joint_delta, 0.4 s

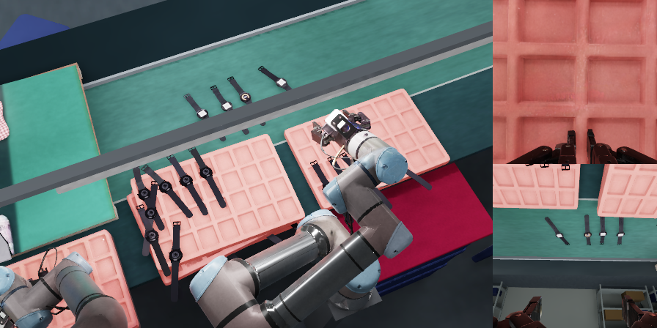R joints 13 -149 128 -86 -35 -68, 375 -359 425, 84 2 -55, -2 100 0, 87. L joints 115 -88 135 -136 -90 -65, 290 587 55, 0 0 -100, -100 -1 0, 15. Camera -228 129 1622, 42 -17 -89, -38 -93 0

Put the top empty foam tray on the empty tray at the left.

L501503501497500500486
